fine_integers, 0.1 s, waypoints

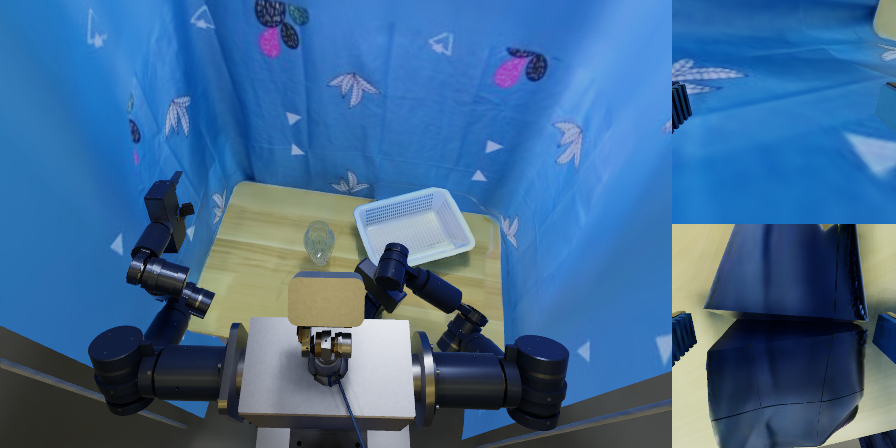R 308 -107 39, -8 17 -98, -68 -73 -7, 91. L 465 405 406, 93 3 -37, -37 1 -93, 92. Camera -171 -23 1284, 53 2 -85, 3 -100 -1
30828,-10730,3891,-27953,10962,2036,9143,46478,40474,40630,-14824,14716,-9720,9200

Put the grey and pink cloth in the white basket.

30731,-10630,3492,-27939,10924,2003,9139,46552,40711,40517,-14819,14710,-9724,9167
